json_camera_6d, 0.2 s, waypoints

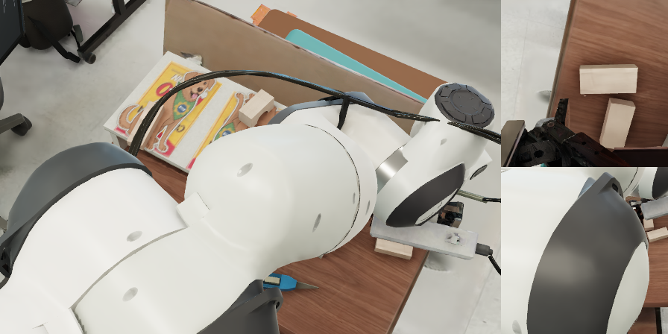R 241 99 979, 0 50 87, -96 -23 13, 86. Camera 962, 0 -51 -86
{"arm": {"position": [0.241, 0.099, 0.979], "rotation": [-0.264, 0.836, -0.481, -0.964, -0.230, 0.131], "gripper": 0.086}}

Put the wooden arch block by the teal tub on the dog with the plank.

{"arm": {"position": [0.243, 0.100, 0.979], "rotation": [-0.261, 0.835, -0.485, -0.965, -0.221, 0.140], "gripper": 0.086}}
